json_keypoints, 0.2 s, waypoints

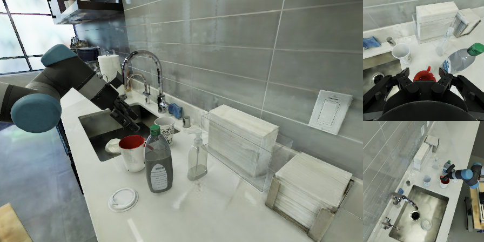R 505 -100 184, 48 -38 -79, -61 -79 1, 85. Camera 163 -550 461, 72 53 -45, 59 -81 -2
{"arm": {"points": [447.7, -54.9, 279.3, 537.3, -58.9, 183.8, 472.8, -141.6, 184.4]}}

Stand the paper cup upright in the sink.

{"arm": {"points": [522.3, -8.1, 236.3, 615.8, -15.6, 144.9, 550.6, -97.9, 145.2]}}
